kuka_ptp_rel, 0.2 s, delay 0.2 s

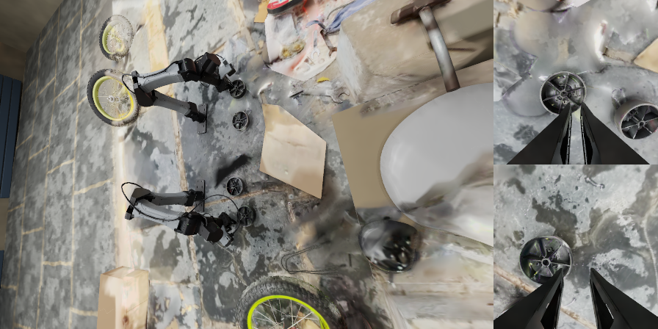R joints -21 84 56 -44 7 20, 283 -381 79, 24 -23 -94, -67 -74 1, 40. L joints 19 79 56 -48 -3 -10, 279 354 107, 30 16 -94, 48 -87 0, 16. Camera 734 -173 842, -44 11 -89, 90 1 -44

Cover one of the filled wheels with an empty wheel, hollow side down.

R: PTP_REL {A1 0.33, A2 3.02, A3 -1.58, A4 4.93, A5 -0.13, A6 -0.83}
R: GRIP(40.2)
L: GRIP(15.7)
